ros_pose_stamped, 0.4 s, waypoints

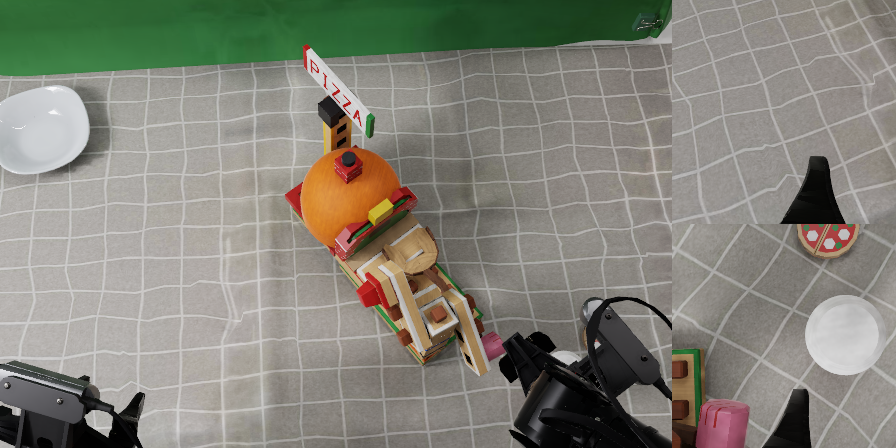R 223 -197 127, 23 -29 -93, -84 -54 -4, 72. L 241 249 172, 67 -24 -70, -34 -94 0, 50. Camera 94 41 929, 38 -3 -92, -7 -100 0
right_pose: {position: {x: 0.2233, y: -0.1970, z: 0.1273}, orientation: {x: 0.859, y: -0.475, z: 0.176, w: 0.073}}
right_gripper: {position: 0.0718}
left_pose: {position: {x: 0.2411, y: 0.2490, z: 0.1721}, orientation: {x: 0.909, y: -0.161, z: 0.379, w: 0.066}}
left_gripper: {position: 0.0500}

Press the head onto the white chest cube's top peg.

right_pose: {position: {x: 0.2384, y: -0.1996, z: 0.1182}, orientation: {x: 0.857, y: -0.450, z: 0.224, w: 0.117}}
right_gripper: {position: 0.0724}
left_pose: {position: {x: 0.2414, y: 0.2492, z: 0.1716}, orientation: {x: 0.911, y: -0.158, z: 0.374, w: 0.070}}
left_gripper: {position: 0.0498}
